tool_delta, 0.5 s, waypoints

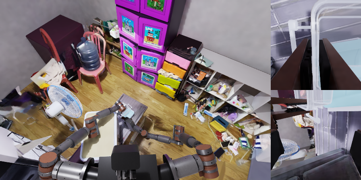R -117 1449 574, -67 43 60, 32 90 -29, 72. L -162 1459 659, -1 99 11, 73 -7 68, 7. Camera 1548, 0 84 54, 100 0 0

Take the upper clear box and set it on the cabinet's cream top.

R500500500500500500500 L541517312502497499493
